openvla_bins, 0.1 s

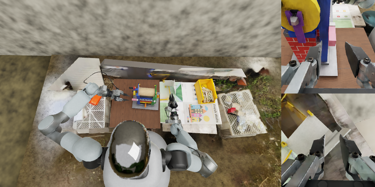R 270 13 1255, -10 -98 18, 51 -21 -84, 22. L -99 38 1167, 87 24 44, -9 94 -34, 34. Camera 1337, 0 -33 -94

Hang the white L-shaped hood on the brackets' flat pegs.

131 128 131 120 115 140 56 128 128 128 128 128 128 98
